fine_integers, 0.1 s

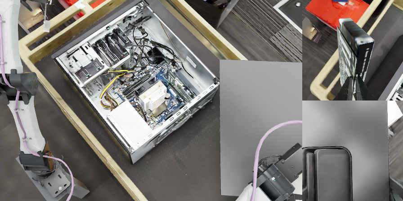R 489 -304 245, 38 -31 -87, -70 -71 -5, 75. L 346 579 340, 48 31 -82, 56 -83 1, 3. Camera 143 -144 1202, 23 26 -94, 75 -66 0
48940,-30400,24492,26815,-11253,7306,7540,34630,57870,33979,-27239,-8437,-8613,329

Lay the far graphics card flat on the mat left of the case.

49342,-30423,24684,26794,-11280,7541,3555,35028,58294,27146,-28437,-6183,-5380,0
